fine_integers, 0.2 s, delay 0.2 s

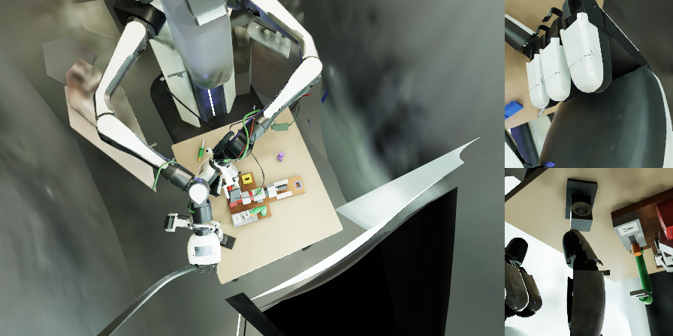R 597 -184 76, 29 57 -77, -89 45 0, 40, tips 43 106 67, 46 41 73, 22 75 5, 35 74 -9, 46 75 -28. L 408 -73 38, -11 45 -88, -15 -89 -44, 13, tips 39 -93 70, 39 -52 72, 22 -73 14, 36 -74 -2, 51 -73 -16. Camera 766 -135 1452, -26 10 -96, 37 93 0
59720,-18424,7597,-13143,21338,4759,4041,4270,10624,6688,4584,4054,7326,2181,7459,518,3506,7445,-876,4619,7462,-2812,40805,-7339,3831,-26651,1620,1925,1312,3948,-9285,7002,3881,-5247,7181,2201,-7319,1382,3554,-7398,-182,5050,-7315,-1603

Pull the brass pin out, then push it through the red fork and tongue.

59724,-18444,7594,-13138,21342,4757,4600,4279,10551,6677,4584,4102,7314,2180,7459,518,3506,7444,-877,4619,7462,-2812,41254,-7359,3968,-26616,1610,2031,187,3945,-9333,7018,3883,-5236,7186,2196,-7319,1377,3552,-7398,-183,5050,-7315,-1603
